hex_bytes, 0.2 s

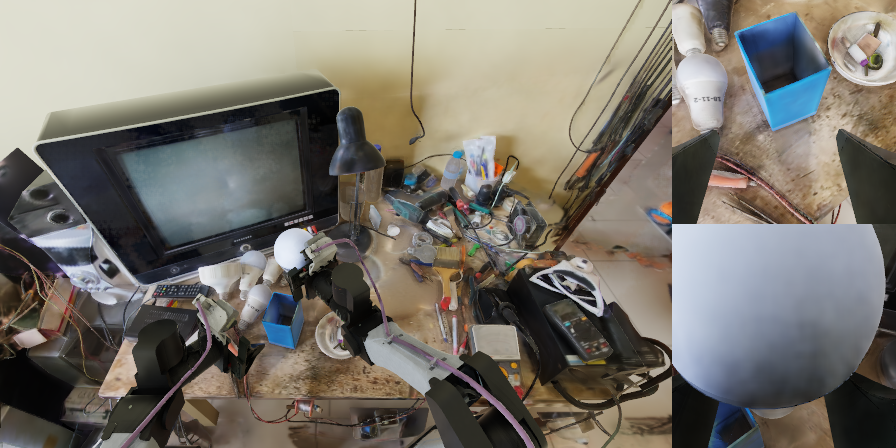R -93 605 447, -66 4 75, 75 0 66, 69. L -203 666 312, 56 34 75, 80 1 -60, 86. Camera 828, -1 72 69, 100 1 0

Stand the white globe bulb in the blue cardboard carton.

8286AA7D885B7FD7FEAA376F7D47108217C87B600A
